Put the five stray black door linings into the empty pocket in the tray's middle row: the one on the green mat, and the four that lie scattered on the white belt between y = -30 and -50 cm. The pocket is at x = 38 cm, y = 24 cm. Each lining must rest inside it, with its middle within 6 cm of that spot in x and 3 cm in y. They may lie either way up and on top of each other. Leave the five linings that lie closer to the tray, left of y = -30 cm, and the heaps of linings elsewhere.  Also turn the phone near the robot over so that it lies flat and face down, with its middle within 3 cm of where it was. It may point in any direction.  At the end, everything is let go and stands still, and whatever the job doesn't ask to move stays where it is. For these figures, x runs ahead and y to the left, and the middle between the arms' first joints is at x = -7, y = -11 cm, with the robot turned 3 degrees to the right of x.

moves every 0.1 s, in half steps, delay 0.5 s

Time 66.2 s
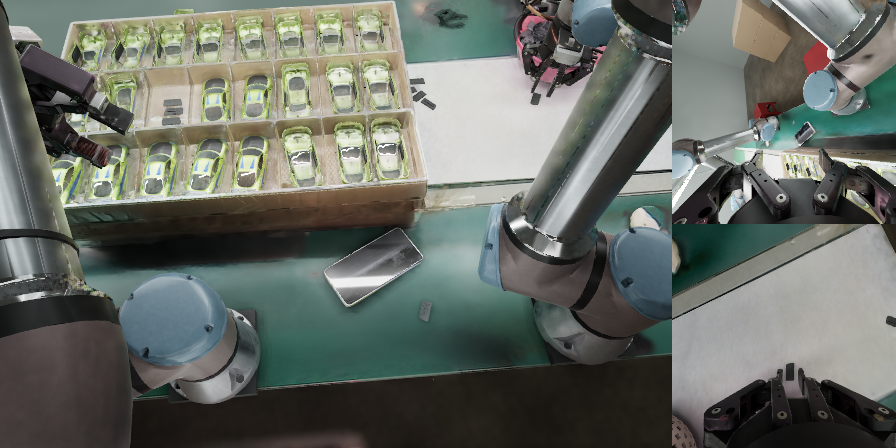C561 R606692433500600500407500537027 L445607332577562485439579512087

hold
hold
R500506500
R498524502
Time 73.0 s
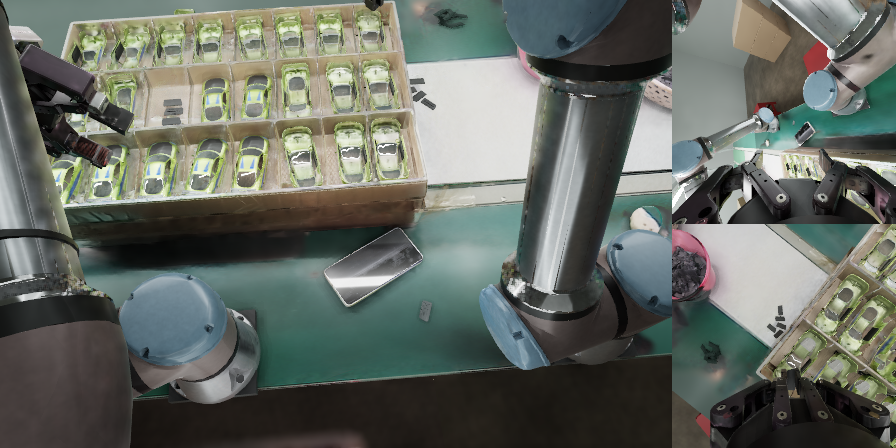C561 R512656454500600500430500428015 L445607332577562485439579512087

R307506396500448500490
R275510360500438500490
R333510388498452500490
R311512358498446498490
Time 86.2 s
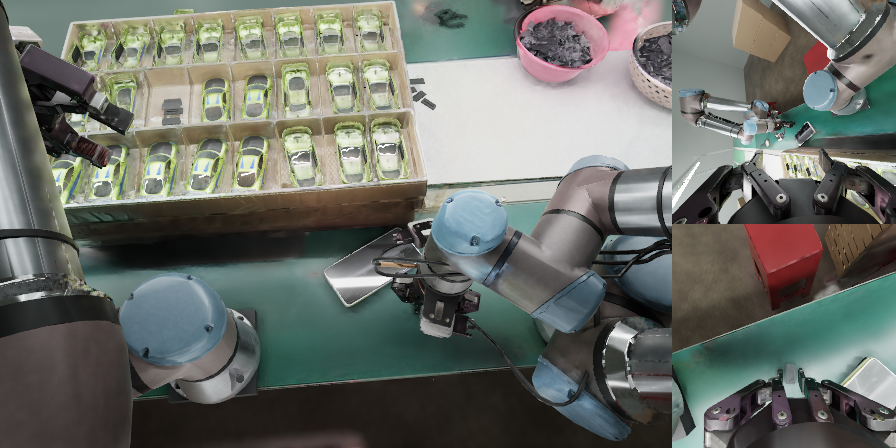C561 R539699317500600500403500526027 L445607332577562485439579512087

R500502498
hold
hold
R500502500
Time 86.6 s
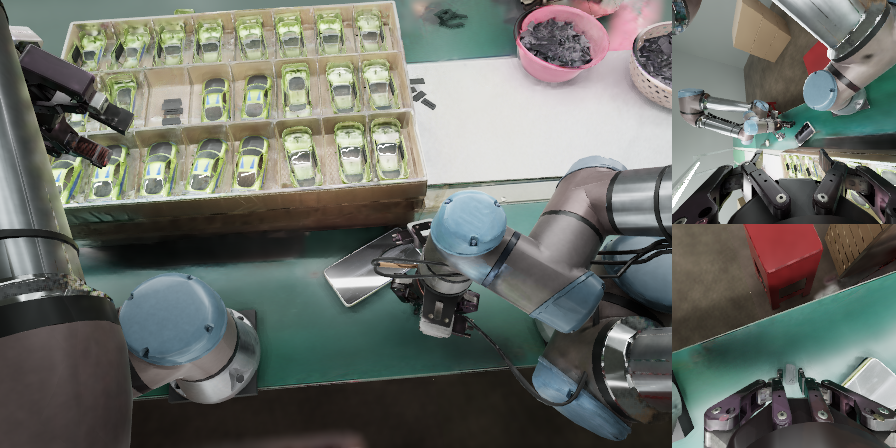C561 R538700317500600500403500526027 L445607332577562485439579512087

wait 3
R500502500
hold
hold
R500500500
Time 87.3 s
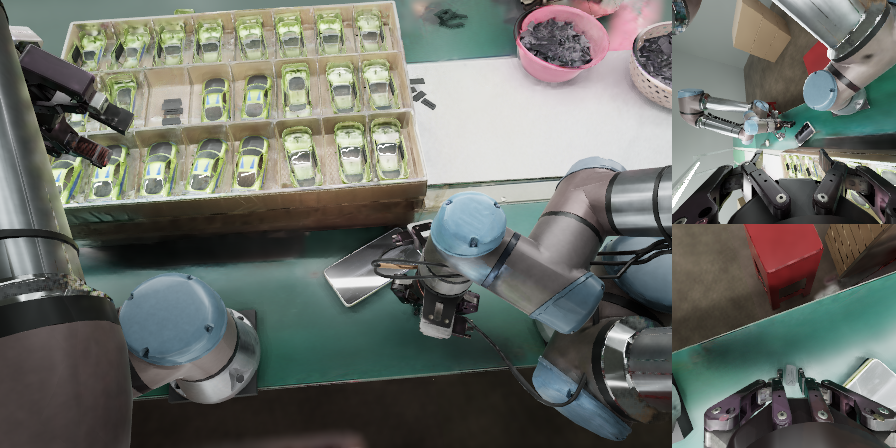C561 R539700317500600500403500526027 L445607332577562485439579512087

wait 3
R500498500
R500494500
R500492500
R500492500
R498494502
R500496502
hold
hold
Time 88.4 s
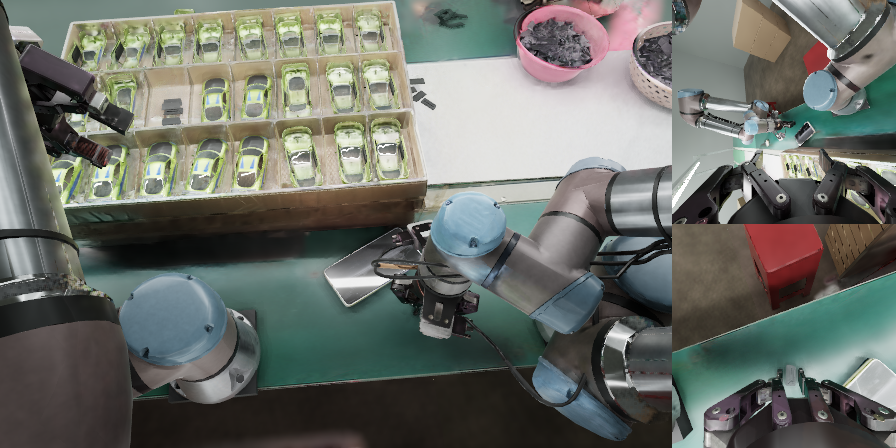C561 R539700317500600500403500526027 L445607332577562485439579512087

hold
hold
hold
R500502500
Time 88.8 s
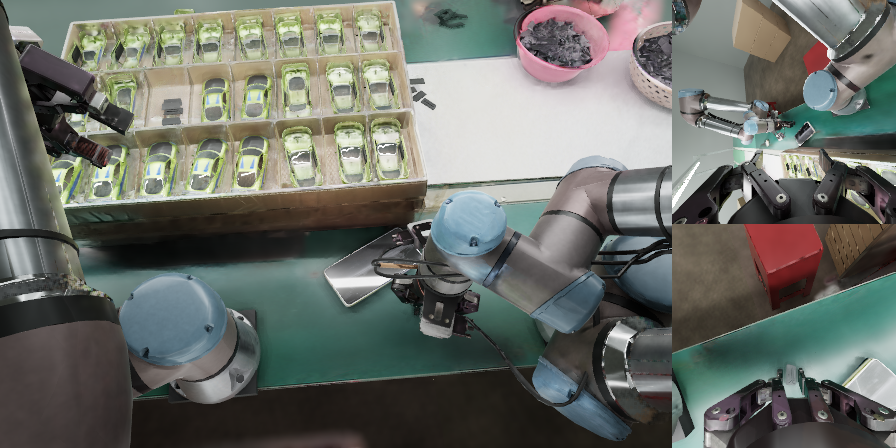C561 R539699317500600500403500526027 L445607332577562485439579512087

R500506498
R500506498
R500506498
R500504498500498500494
R500504498500498500494
R500502498500498500487
R500502498500498500487
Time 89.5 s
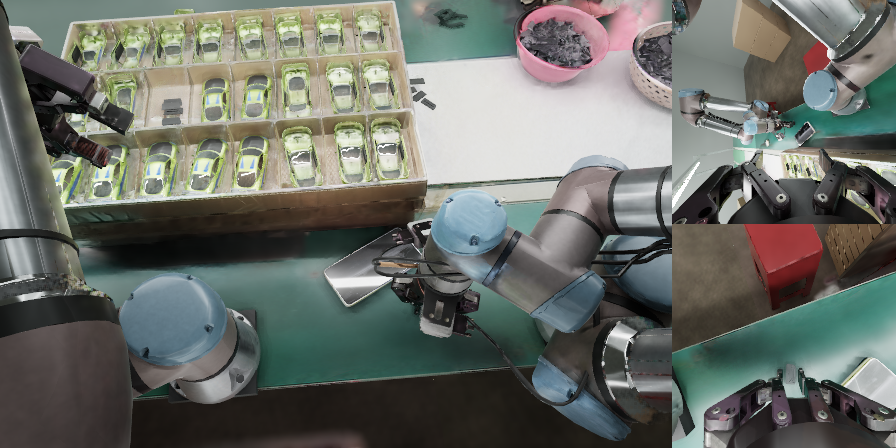C561 R538699317500600500403500526027 L445607332577562485439579512087

R500500500500500500482
R500500500500500500485
R500500500500500500489
R500500500500500500492
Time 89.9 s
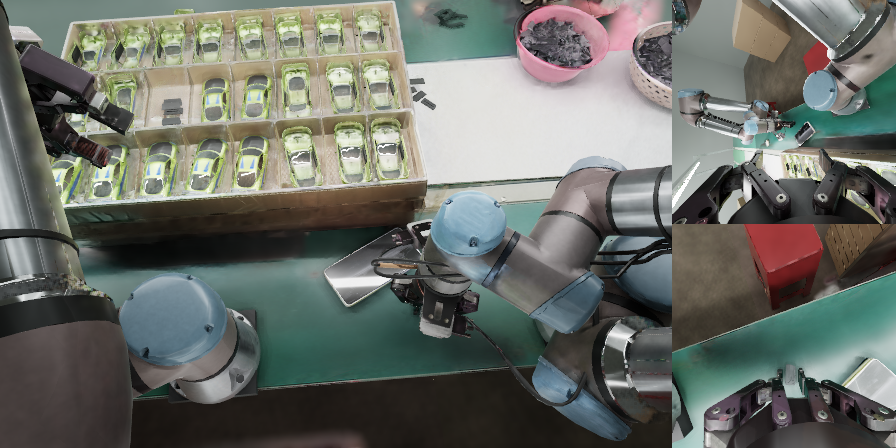C561 R538700317500600500403500525026 L445607332577562485439579512087

R500496500500500500492
R500494500500500500492
R500474502
R500454502
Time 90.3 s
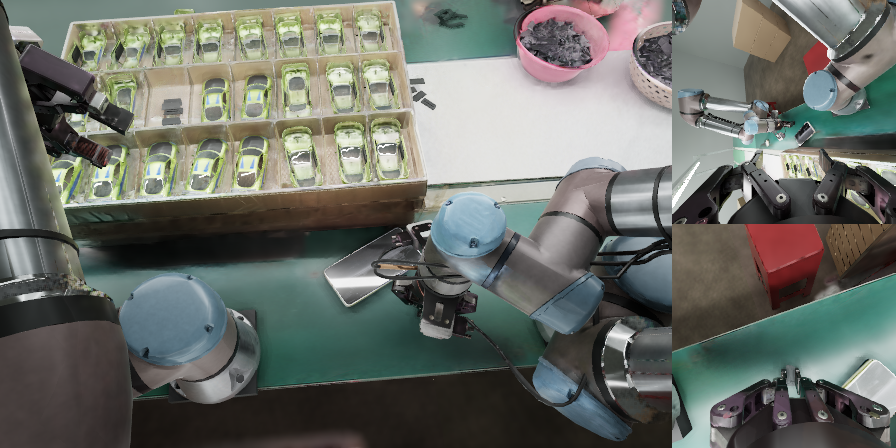C561 R538700317500600500403500525015 L445607332577562485439579512087

R488422510500494500490
R479396517500490500490
R475400518500488500490
R477410518500488500490
R483436513500492500490
R488458508
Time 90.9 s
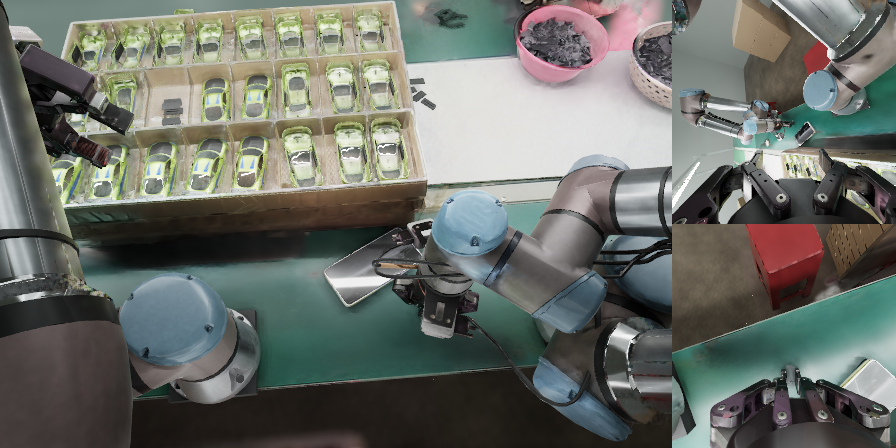C561 R539698316500600500403500525015 L445607332577562485439579512087

R493476505
R495486503
R498492502
R500496502
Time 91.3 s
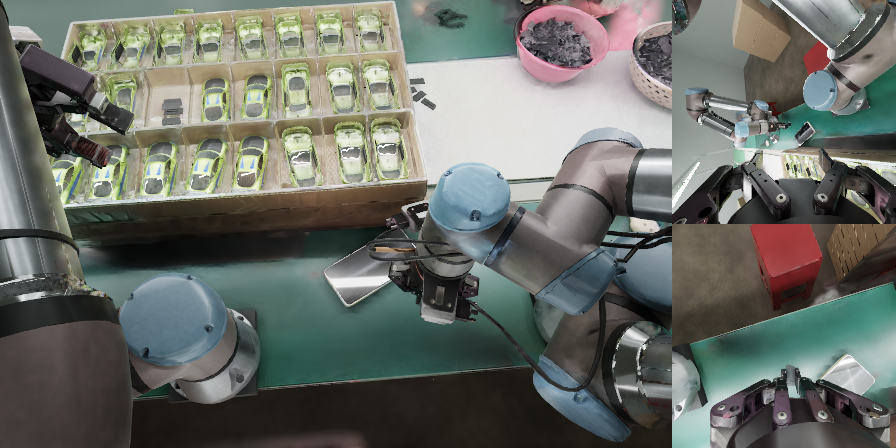C561 R536687318500600500402500520015 L445607332577562485439579512087

hold
hold
hold
hold
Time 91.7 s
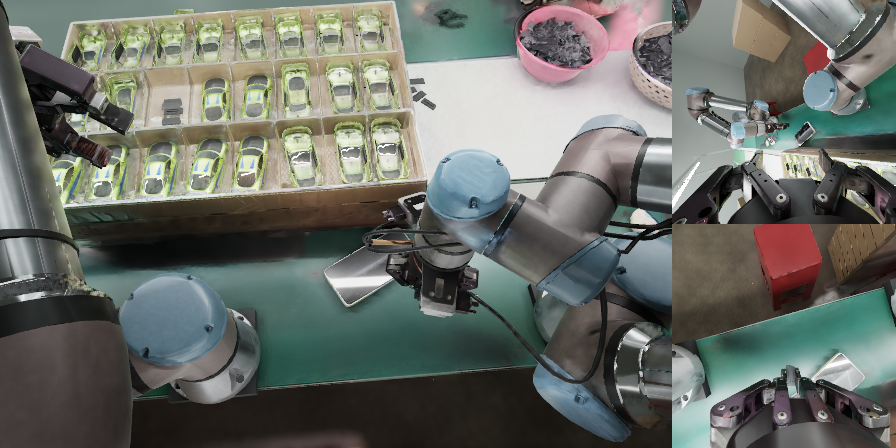C561 R535683319500600500402500519015 L445607332577562485439579512087

R495498503
R486488510500494500490
R470474521500486500490
R449458534500476500490
R428442551500468500490
R405426567500458500490
R384414581500448500490
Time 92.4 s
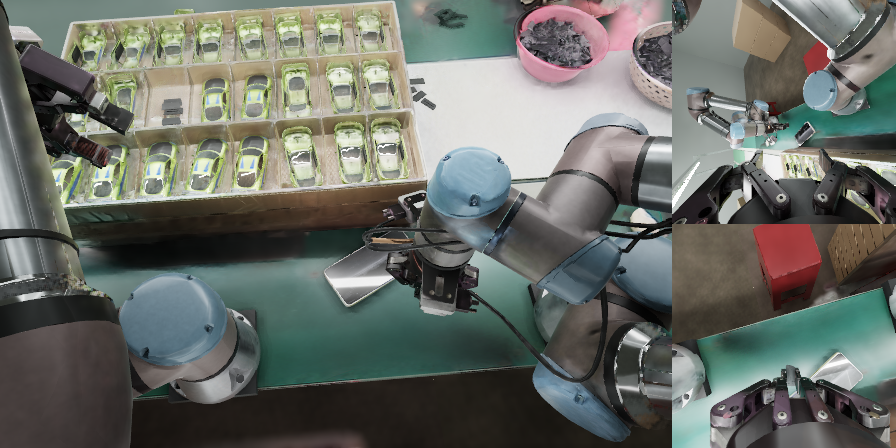C561 R535683319500600500402500519015 L445607332577562485439579512087

R364406596500440500490
R345400609500432498490
R329400621500426498490
R317402631500420498490
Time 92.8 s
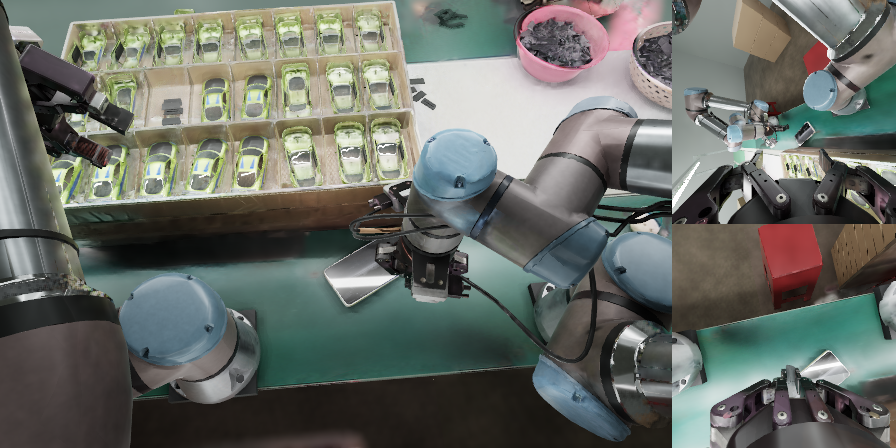C561 R530678323500600500401500510015 L445607332577562485439579512087

R306410637500416500490
R297418643500412500490
R343442611500432500490
R338452614500430500490
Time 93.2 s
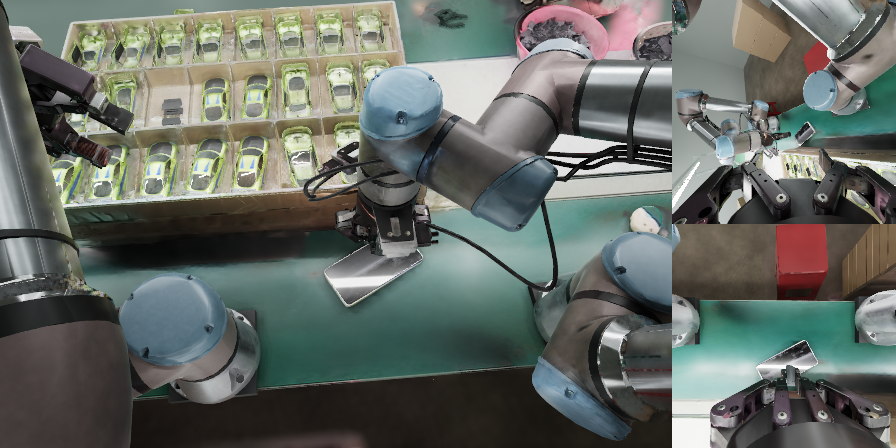C561 R514667334500600500401500487015 L445607332577562485439579512087

R336462618500428500490
R320468627500420500490
R310478636500414500490
R308490637500410500490
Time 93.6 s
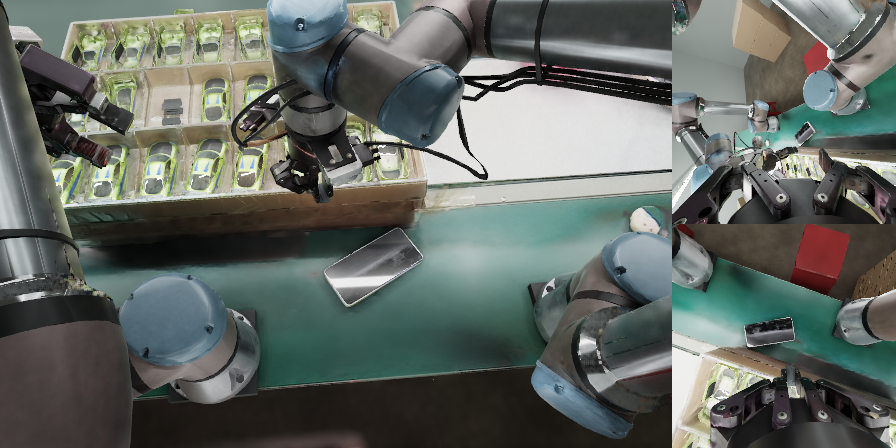C561 R492655350500600500411500454015 L445607332577562485439579512087

R312502634500410500490
R322516627500414498490
R336526618500418498490
R350534606500422498490
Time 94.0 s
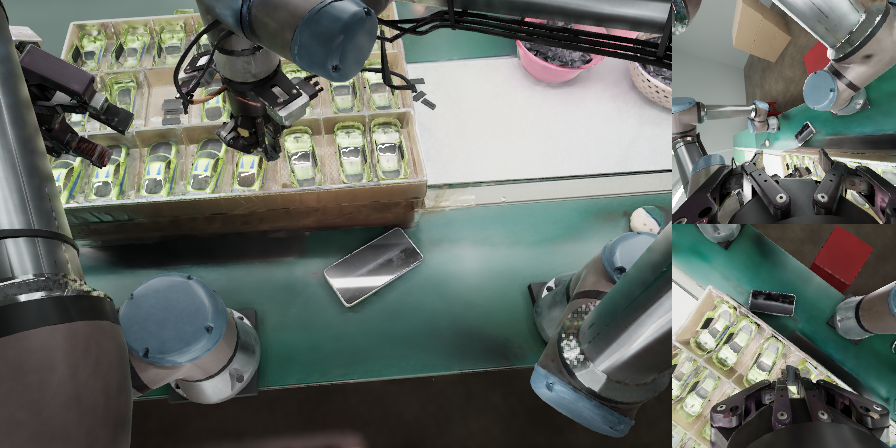C561 R472650364500600500429500430015 L445607332577562485439579512087

R366540595500428500490
R384544581500434500490
R401544570500442500490
R419542557498452500490
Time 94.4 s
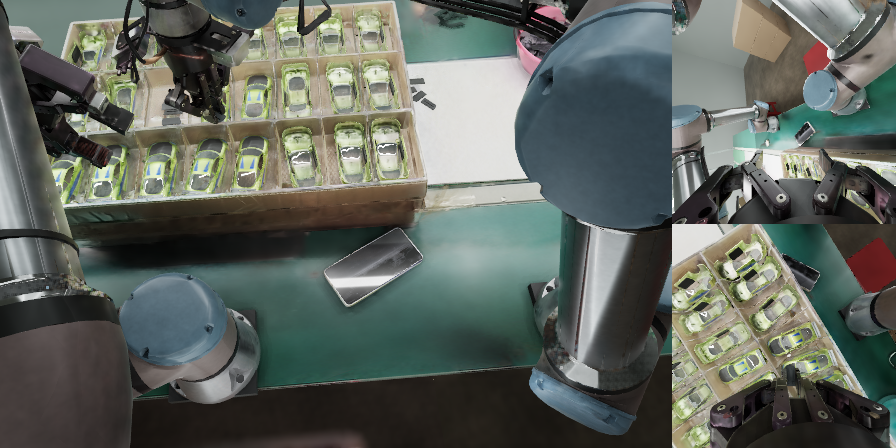C561 R449649381500600500459500409015 L445607332577562485439579512087

R437536546498462500490
R456528531498472498490
R472520520500482500490
R484514509500490500490
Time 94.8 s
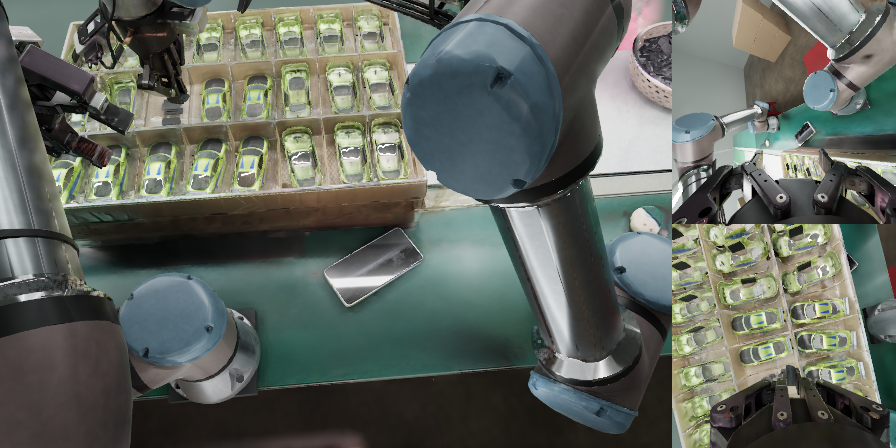C561 R432652393500600500489500401015 L445607332577562485439579512087

R491510505
R494508501
R496506501
R498504500
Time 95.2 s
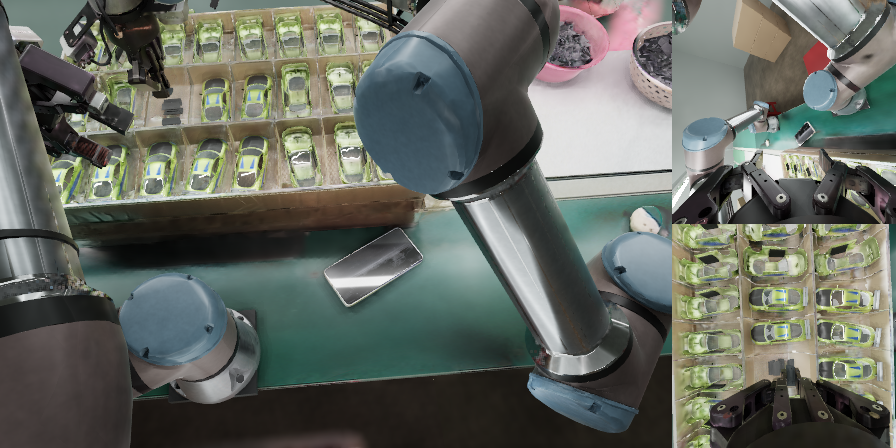C561 R424656399500600500506500400015 L445607332577562485439579512087

hold
hold
hold
hold
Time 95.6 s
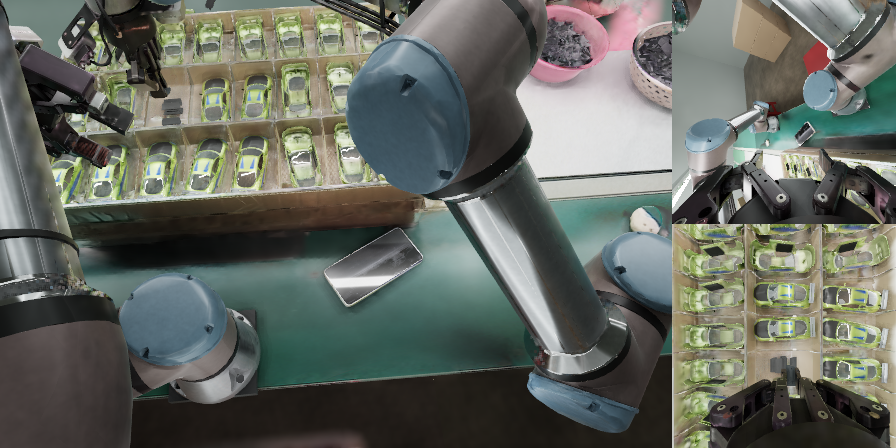C561 R423657400500600500509500400015 L445607332577562485439579512087

R500526498
R500570500
R500592500
R500584500
R500560500
R500536500
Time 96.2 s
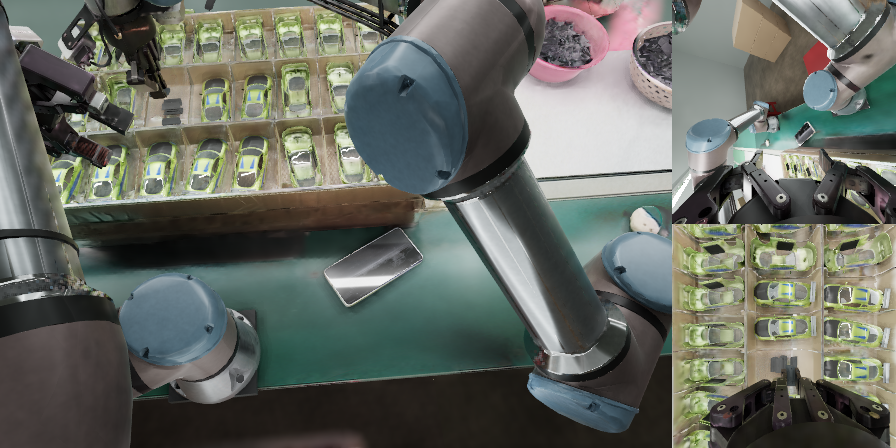C561 R423658400500600500509500400015 L445607332577562485439579512087

R500518500
R500508500
R500504500
hold
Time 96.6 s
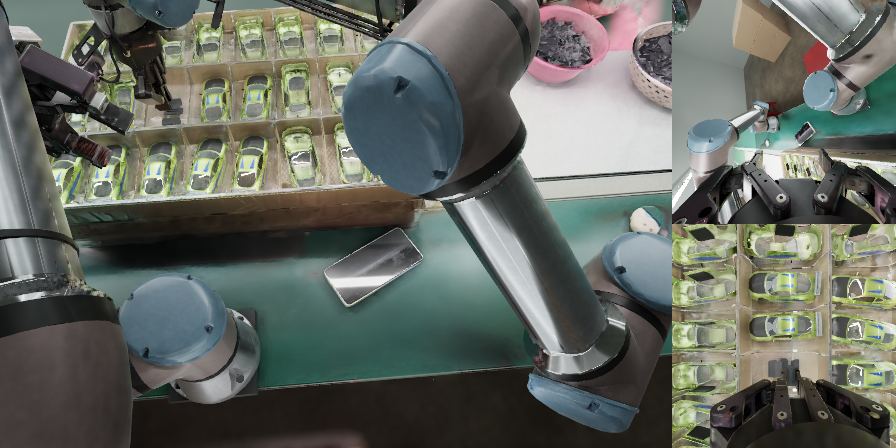C561 R423666400500600500509500400015 L445607332577562485439579512087

hold
hold
hold
R502498500500500500514
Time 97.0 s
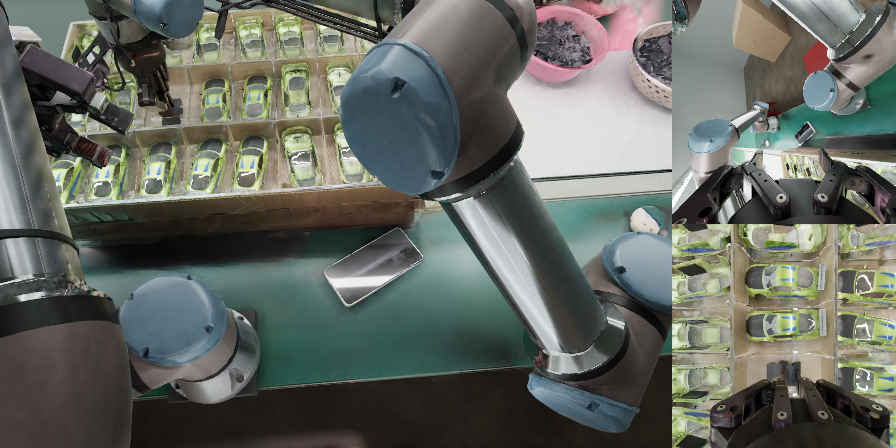C561 R423669400500600500509500400015 L445607332577562485439579512087

R502498500500500500512
R502496500500500500512
R500494500500500500512
R500476500500500500510
R500458500
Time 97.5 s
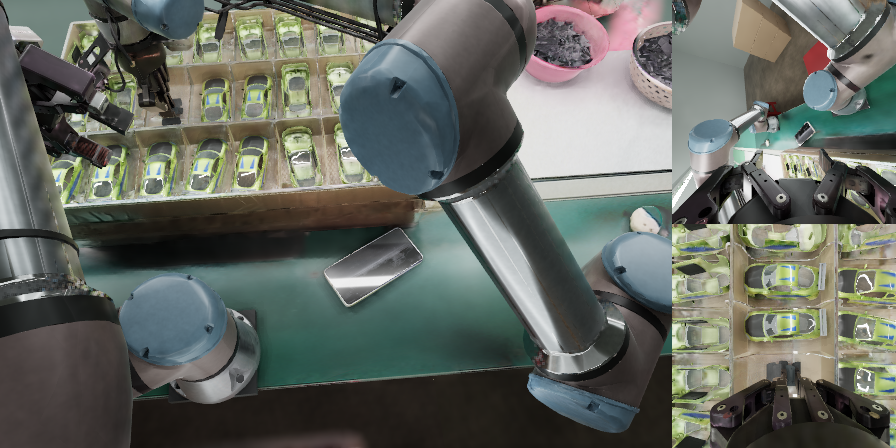C561 R423670400500600500509500400015 L445607332577562485439579512087

R500428500500500500540
R500402502500500500540
R500404500500500500540
R500414500500500500540
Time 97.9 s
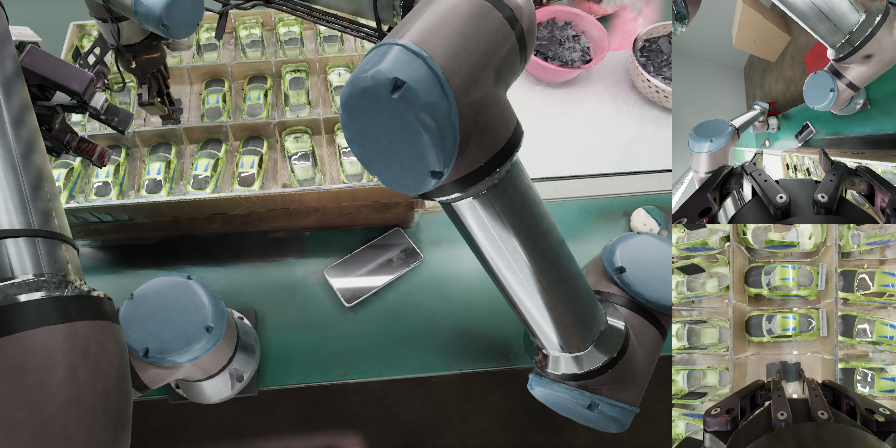C561 R423670399500600500509500400028 L445607332577562485439579512087

R500438500500500500540
R500460500502500500536
R500476502502500500520
R500484502502500500520
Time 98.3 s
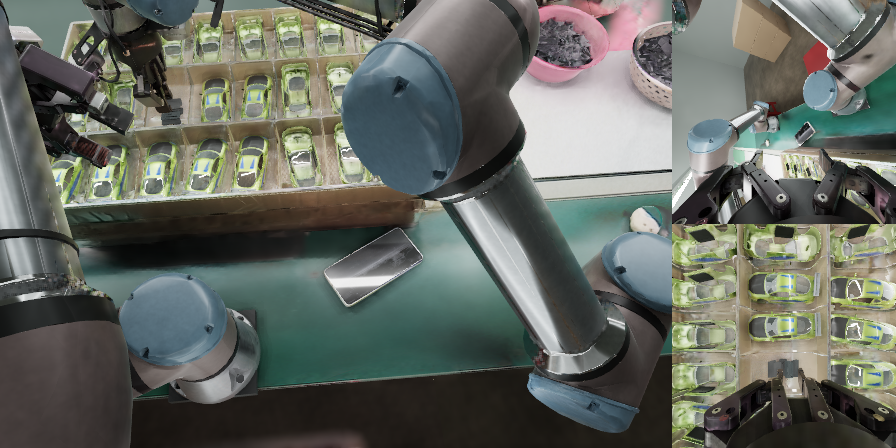C561 R423663399500600500509500400031 L445607332577562485439579512087

R500490500500500500516
R500492500500500500506
R500494500
R498496500
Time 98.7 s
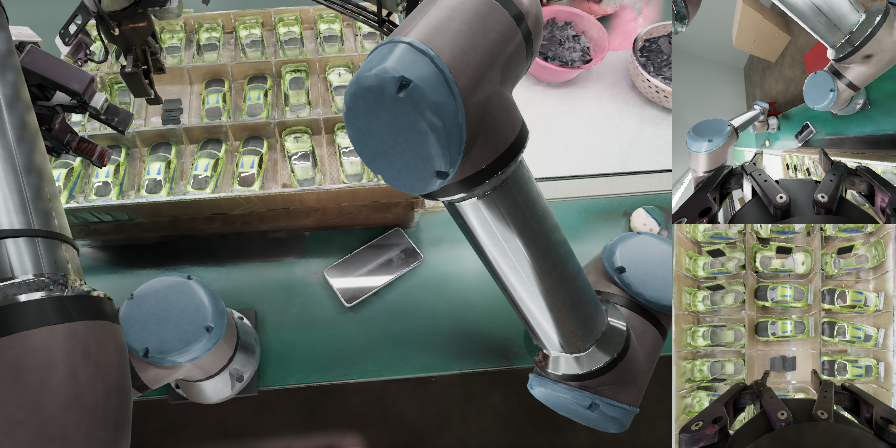C561 R423656399501600499509499400069 L445607332577562485439579512087

hold
hold
hold
hold
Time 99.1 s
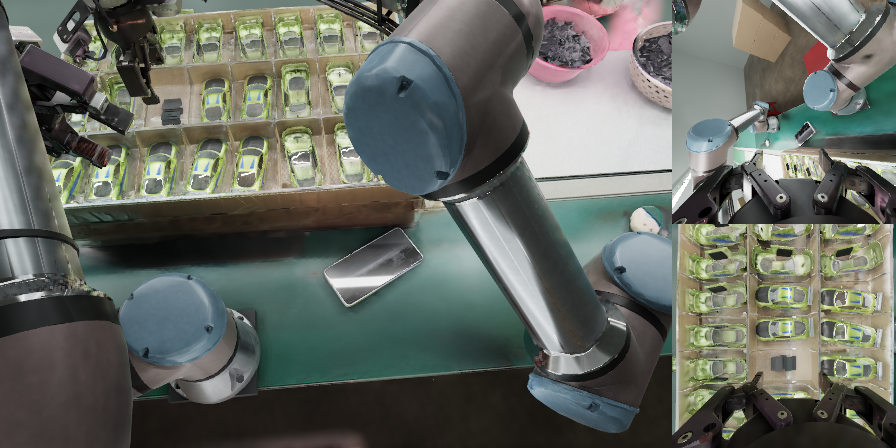C561 R423655400501600500509500400087 L445607332577562485439579512087

hold
hold
hold
hold
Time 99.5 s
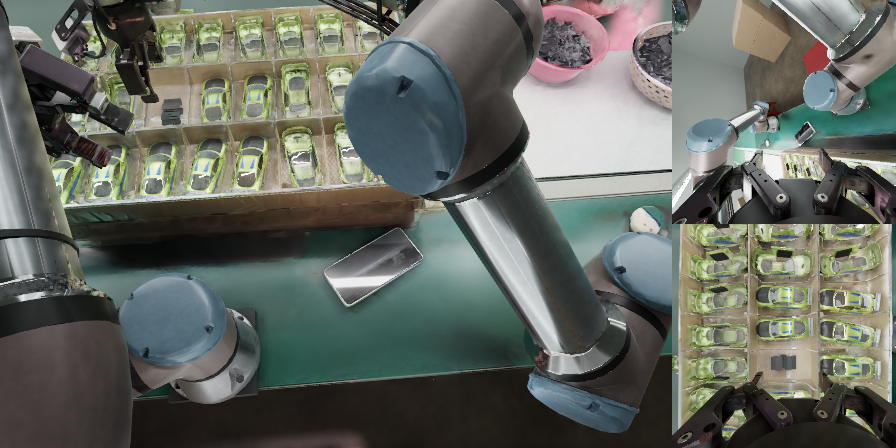C561 R423654400500600500509500400087 L445607332577562485439579512087

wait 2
R505498497
R514490488500496500500
R531478475500494500500
R550460456502488502500
R574448438502484502500
R598440417502480502500
R623438398500478502500
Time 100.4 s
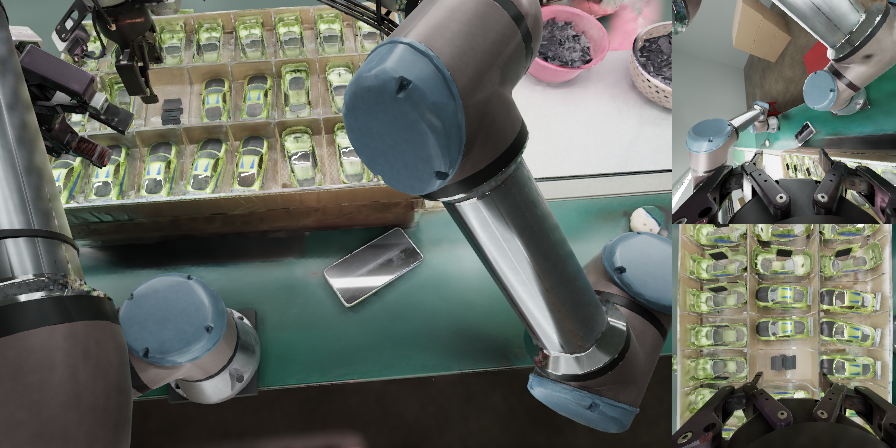C561 R423654399501600500509500400087 L445607332577562485439579512087

R647440379500474500500
R670446363500472500500
R688458350500470500500
R704474340500468500500
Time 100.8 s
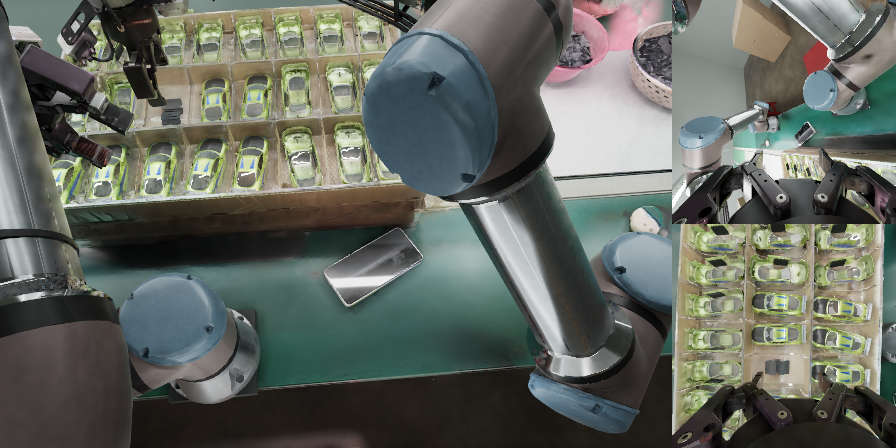C561 R428651395501600500513500401087 L445607332577562485439579512087

R662486376500476500500
R668500371500474500500
R677516368502474500500
R693530357502472500500
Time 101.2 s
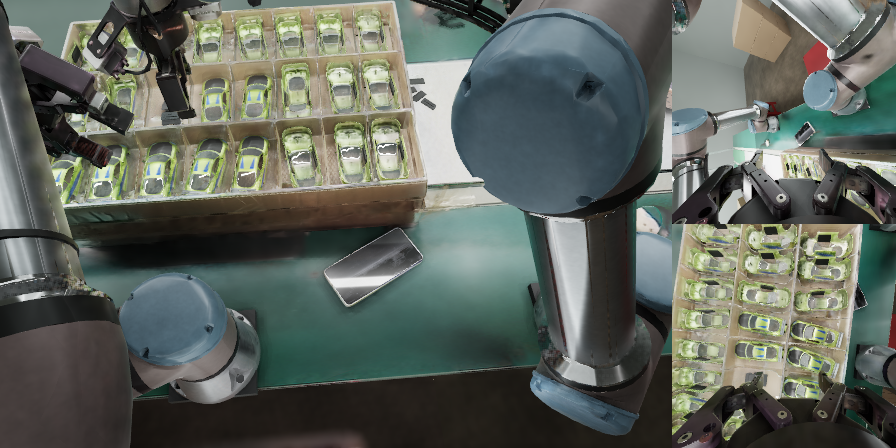C561 R444644381500600500523500403087 L445607332577562485439579512087

R704546351502472502500
R660540386500478502500
R655550389500478500500
R646558395500480500500
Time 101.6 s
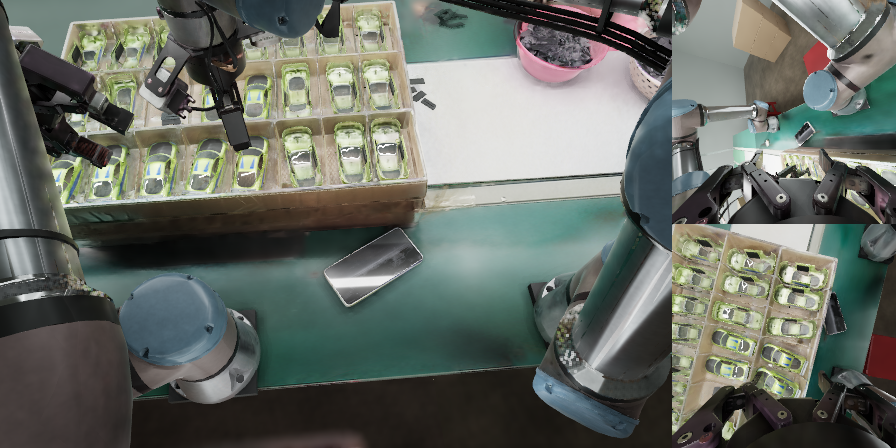C561 R466642365501600499534499406087 L445607332577562485439579512087

R643564399500480500500
R636566406500482500500
R615560420500484500500
R587548442500488500500
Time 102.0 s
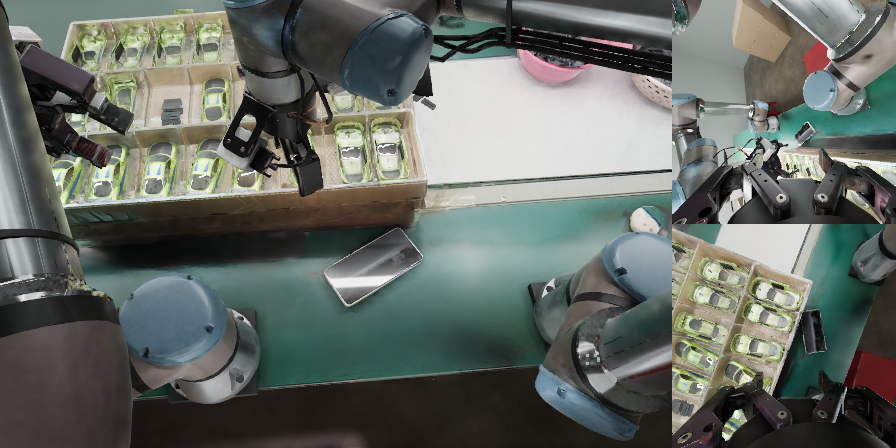C561 R488646348500600500544500410087 L445607332577562485439579512087

R555532463500492500500
R532518479
R516508489
R509502495
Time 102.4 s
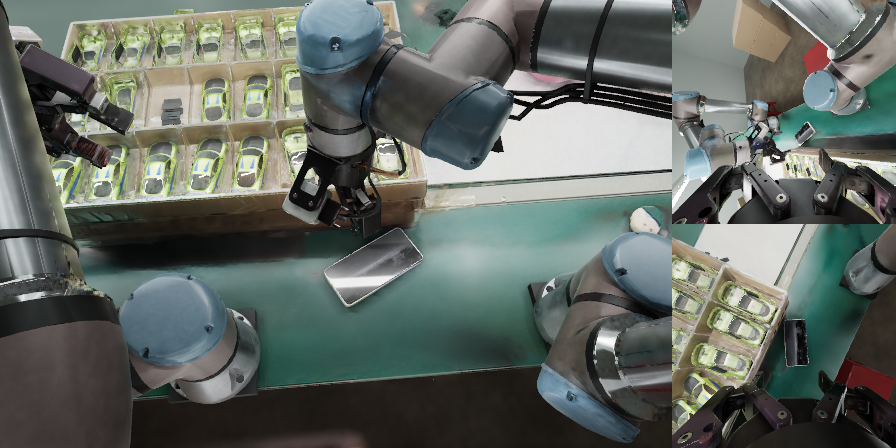C561 R505653336500600500551500414087 L445607332577562485439579512087

R505500497
hold
hold
hold
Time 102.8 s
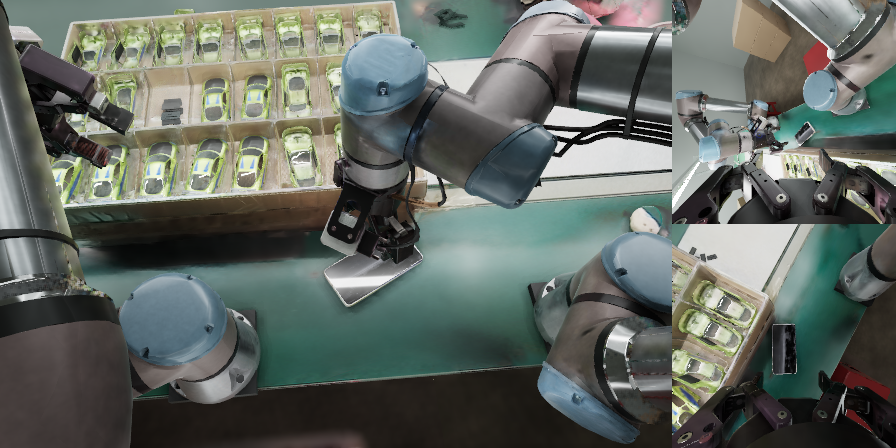C561 R513658331501600500555499416087 L445607332577562485439579512087

hold
hold
R495510503
R490538508
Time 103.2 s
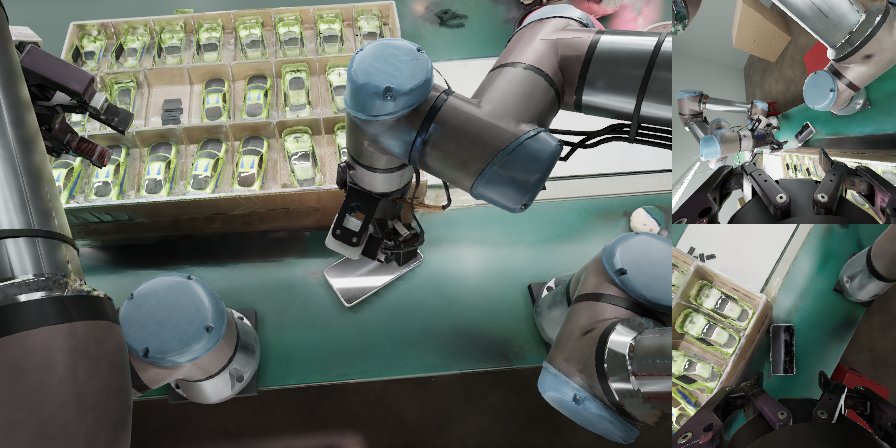C561 R514658330500600500555499416087 L445607332577562485439579512087

R483578515
R482620521500498500500
R484654522
R493672519
R502672513
R511656506
R514622502
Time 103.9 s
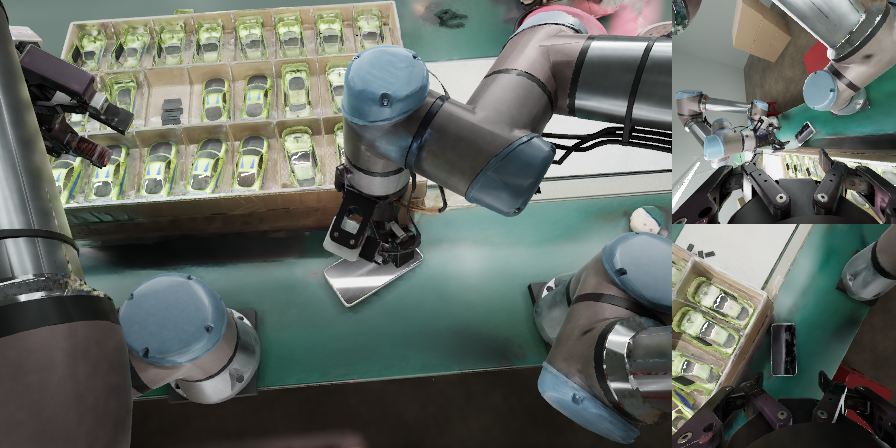C561 R513662331500600500555500417087 L445607332577562485439579512087

R512582500
R508548499
R506526499
R502512498
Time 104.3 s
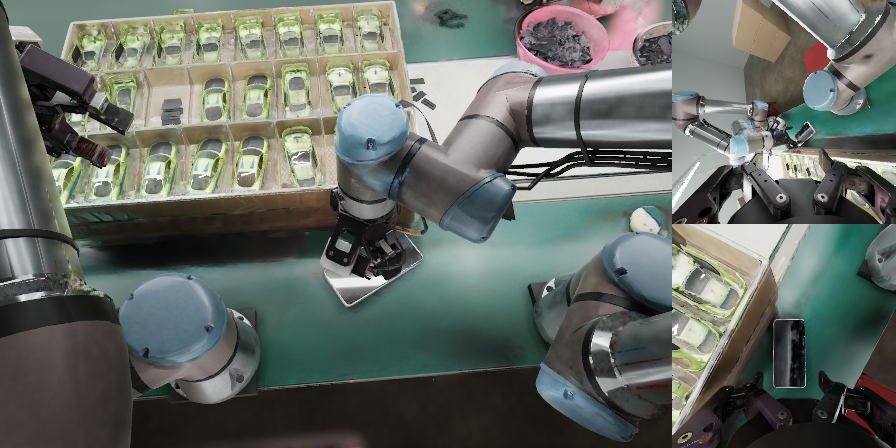C561 R511681333500600500556500417087 L445607332577562485439579512087

R502506500
hold
hold
hold
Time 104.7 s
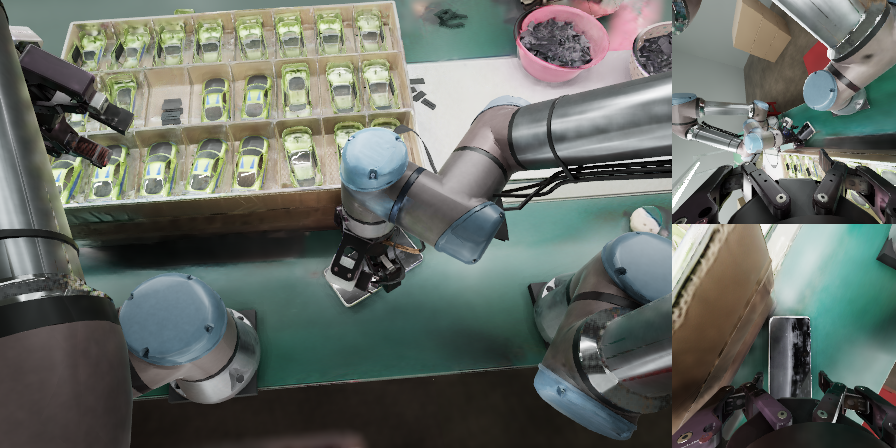C561 R512693333500600500556500417087 L445607332577562485439579512087

hold
hold
R498514500
R498544500500498500500
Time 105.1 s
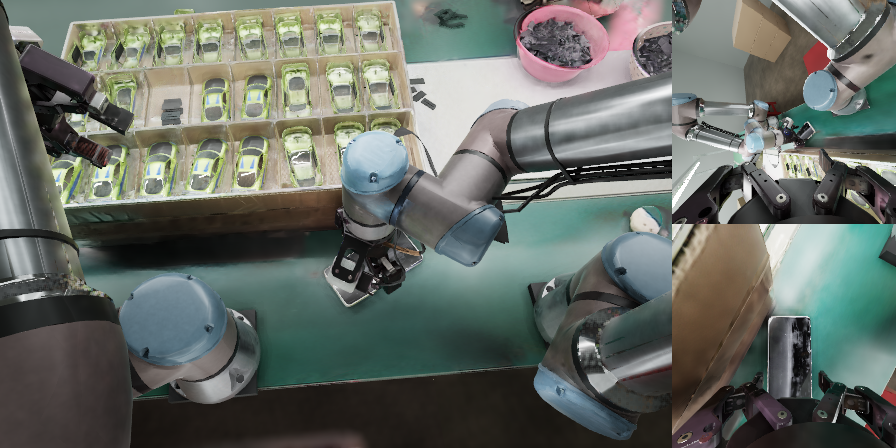C561 R513694333500600500556500417087 L445607332577562485439579512087

R498558498
R498552498
R498538498
R498522498
R498510498
R500504500
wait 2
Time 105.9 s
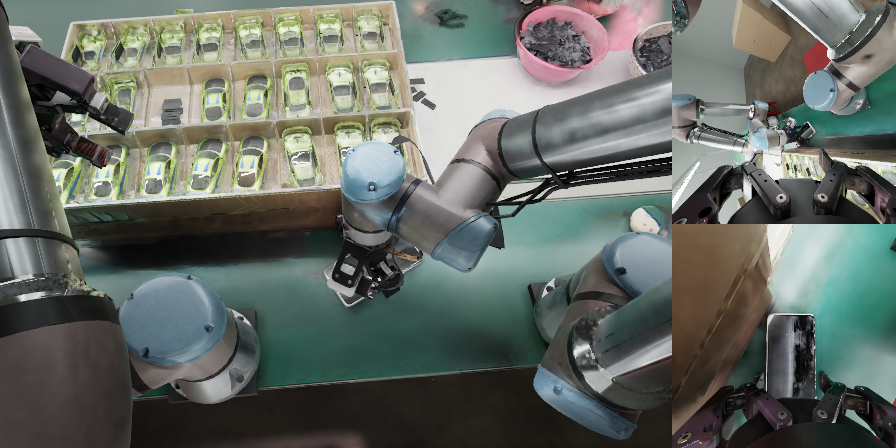C561 R513699333500600500556500417087 L445607332577562485439579512087

hold
R500500500500500500473
R500500500500500500473
R500500500500500500473
